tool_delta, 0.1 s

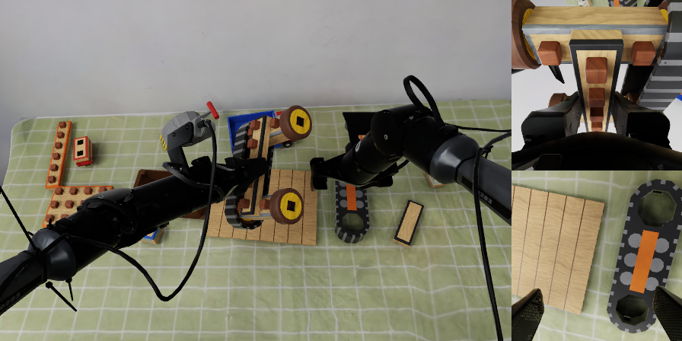R 121 596 349, -22 96 20, 97 20 12, 89. L -30 490 319, 76 36 55, -59 74 33, 31. Camera 711, -4 84 54, 100 5 0

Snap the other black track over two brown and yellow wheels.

R501519517488498507501 L500500500500500500487
